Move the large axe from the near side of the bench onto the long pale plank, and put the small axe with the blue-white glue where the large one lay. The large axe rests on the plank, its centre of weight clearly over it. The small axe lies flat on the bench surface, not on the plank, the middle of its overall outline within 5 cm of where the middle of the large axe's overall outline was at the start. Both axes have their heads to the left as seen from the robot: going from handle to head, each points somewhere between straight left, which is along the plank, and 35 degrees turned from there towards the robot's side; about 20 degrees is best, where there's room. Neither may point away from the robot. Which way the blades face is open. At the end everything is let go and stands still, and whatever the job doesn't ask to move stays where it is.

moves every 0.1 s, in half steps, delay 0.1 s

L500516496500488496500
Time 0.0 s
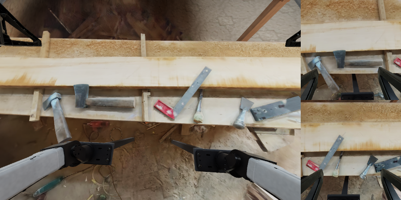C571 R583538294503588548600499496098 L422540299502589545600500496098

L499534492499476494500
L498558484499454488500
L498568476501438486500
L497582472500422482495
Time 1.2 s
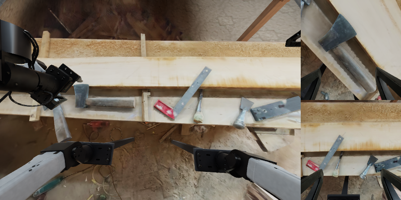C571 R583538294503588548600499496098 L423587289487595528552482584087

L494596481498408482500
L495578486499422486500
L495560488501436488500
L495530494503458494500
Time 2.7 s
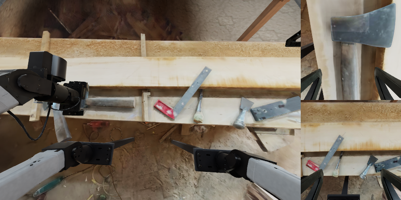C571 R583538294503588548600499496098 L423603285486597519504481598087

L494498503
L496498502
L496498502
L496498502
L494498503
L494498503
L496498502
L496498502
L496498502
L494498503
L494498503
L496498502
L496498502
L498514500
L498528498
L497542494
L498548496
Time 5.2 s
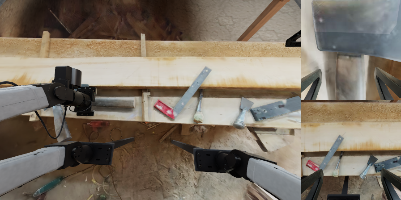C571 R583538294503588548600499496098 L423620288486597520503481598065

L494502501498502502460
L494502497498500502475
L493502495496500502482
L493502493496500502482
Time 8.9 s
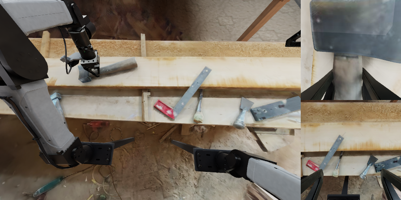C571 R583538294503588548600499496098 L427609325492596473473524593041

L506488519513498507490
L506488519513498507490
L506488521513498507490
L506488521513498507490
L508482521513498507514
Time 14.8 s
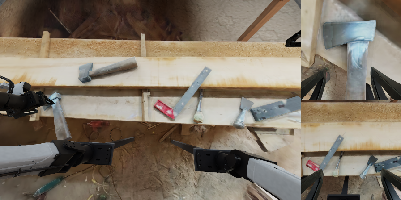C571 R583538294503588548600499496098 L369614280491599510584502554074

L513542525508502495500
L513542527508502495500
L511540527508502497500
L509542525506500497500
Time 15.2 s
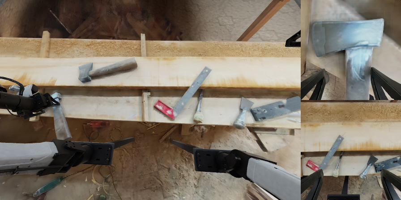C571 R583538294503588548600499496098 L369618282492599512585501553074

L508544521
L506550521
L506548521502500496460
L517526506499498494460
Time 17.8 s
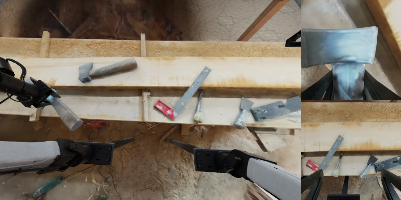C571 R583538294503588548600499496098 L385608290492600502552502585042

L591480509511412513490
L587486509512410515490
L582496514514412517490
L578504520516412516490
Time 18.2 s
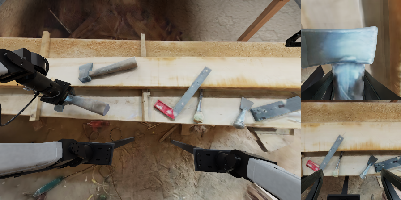C571 R583538294503588548600499496098 L406613289490599493512508599042

L567516521516434514490
L555526526515456512490
L536530522511474511490
L526528517507486509490
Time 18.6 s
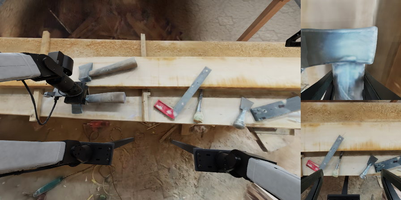C571 R583538294503588548600499496098 L417620290488599493492506599042

L512516519507490509490
L504508520509496509490
L496496519509498509490
L494492517509498507490
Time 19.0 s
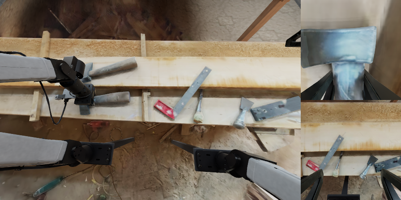C571 R583538294503588548600499496098 L419623291487599493489506599041

L494492517509498507490
L494492517509498507490
L494492517509498507490
L494492517509498507490
L494492517509498507490
L493492515509498505490
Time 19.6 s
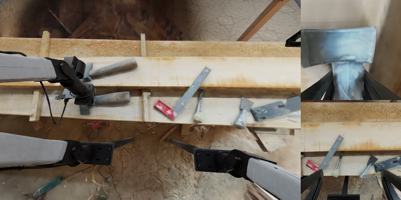C571 R583538294503588548600499496098 L419623291487599493489506599041

L493492515509498505490
L493492515509498505490
L493486515509498505514
L494482517509498505509
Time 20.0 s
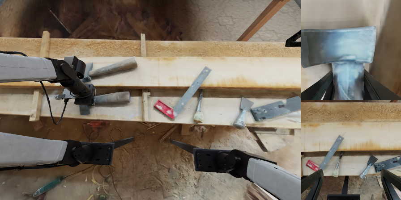C571 R583538294503588548600499496098 L419623291486599493489506599043

L494472519509498505514
L497464514506502501506
L498448520506502501511
L499432528510504501508
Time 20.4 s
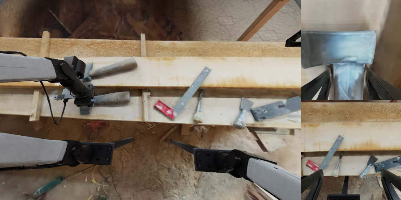C571 R583538294503588548600499496098 L418622290485598491487507599060

L501406534512504501519
L503388532512504501516
L509370531514504501508
L513362529514504501500
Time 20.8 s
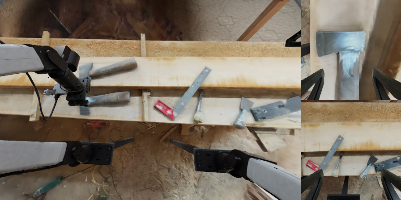C571 R583538294503588548600499496098 L419608291485598490487508599079

L519366524514504501500
L520374522514502501500
L518396516514502501500
L516414514514502501500
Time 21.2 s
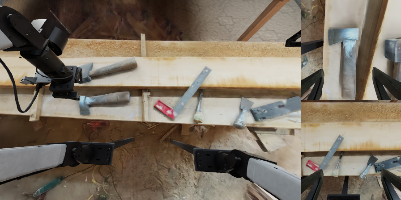C571 R583538294503588548600499496098 L422590293484598492488506599079

L509440509512502501500
L505460510510502501500
L503470506508502499500
L503472506508504499500
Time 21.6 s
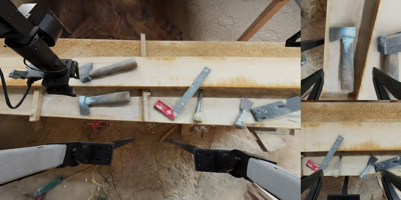C571 R583538294503588548600499496098 L423586294484598493487505599079

L503474506508504499500
L501474506508504499500
L503474506508504499500
L503474506508504499500
L503474506508504499500
L503474506508504499500
L503474506508504499500
L501478506508504499500
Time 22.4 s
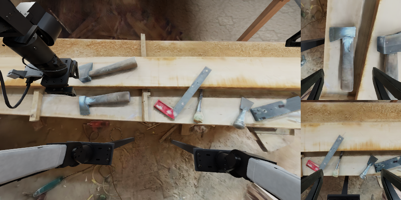C571 R583538294503588548600499496098 L423584294484599495487503599079

L500486502504504500500
L500494500
hold
hold
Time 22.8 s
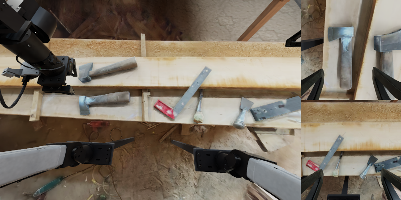C571 R583538294503588548600499496098 L423583295484599497487501599080

hold
hold
hold
hold
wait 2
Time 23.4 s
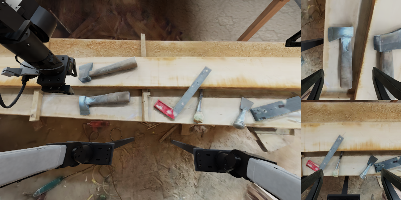C571 R583538294503588548600499496098 L423583295484599497488501599080

hold
hold
hold
hold
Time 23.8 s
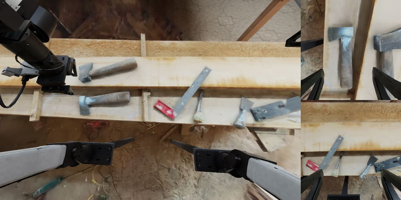C571 R583538294503588548600499496098 L423583295484599497489501599080

hold
hold
hold
hold
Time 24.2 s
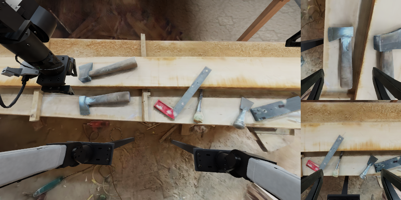C571 R583538294503588548600499496098 L423583295484599497489501599080

done
